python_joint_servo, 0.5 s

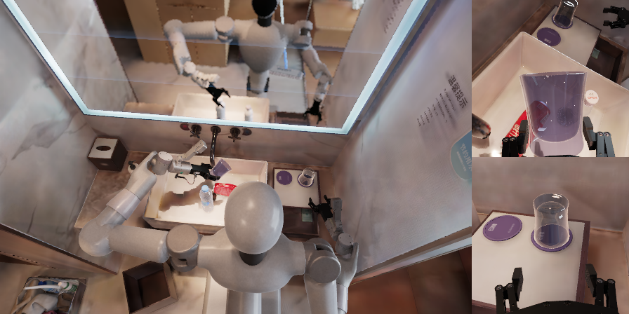R joints -43 13 31 -122 20 13 34, 350 -335 178, 92 24 -31, 26 -97 0, 71. L joints -73 82 77 -109 -75 35 -45, 387 175 315, 22 -79 -58, -85 -44 27, 62. Camera -194 43 1387, 53 3 -85, 7 -100 1
right.servo_j([-0.753, 0.224, 0.540, -2.130, 0.353, 0.220, 0.588])
right.gripper.move(0.071)
left.servo_j([-1.276, 1.431, 1.340, -1.908, -1.304, 0.616, -0.782])
left.gripper.move(0.062)

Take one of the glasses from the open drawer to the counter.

left.servo_j([-1.279, 1.611, 1.340, -1.707, -1.256, 0.621, -0.912])
left.gripper.move(0.046)
